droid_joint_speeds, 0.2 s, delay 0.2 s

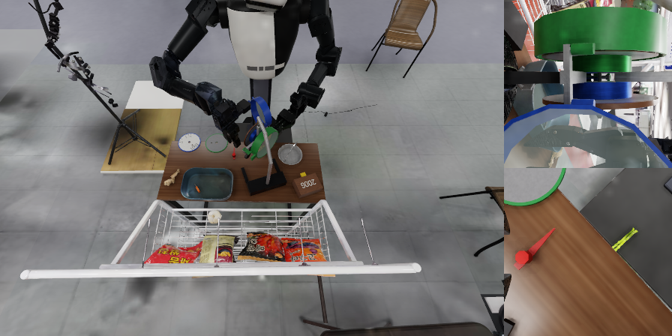R joints -48 -46 60 -112 29 11 95, 390 -154 124, -6 5 -100, 70 71 -1, 36. L joints 20 28 -21 -122 15 5 -16, 387 21 168, 69 -71 -14, -72 -70 0, 11. Camera 955 -73 953, -46 1 -89, 3 100 0

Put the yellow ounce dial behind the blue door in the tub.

[-0.49, 0.00, -0.21, 0.12, -0.73, 0.01, 0.38, 0.71, 0.00, 0.00, 0.00, 0.00, 0.00, 0.00, 0.00, 1.00]
